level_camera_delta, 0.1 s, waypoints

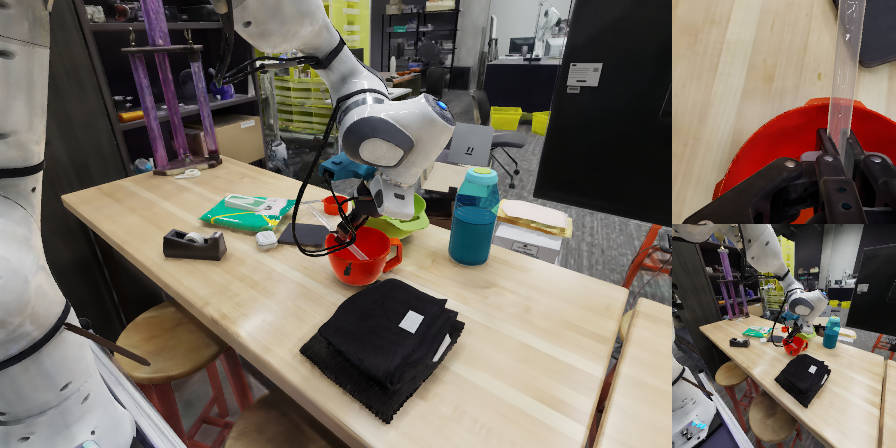R 5 403 698, -46 84 30, 54 -1 84, 10. Camera 482, -1 47 88, 100 2 0

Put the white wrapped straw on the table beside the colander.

R491468502485500478499
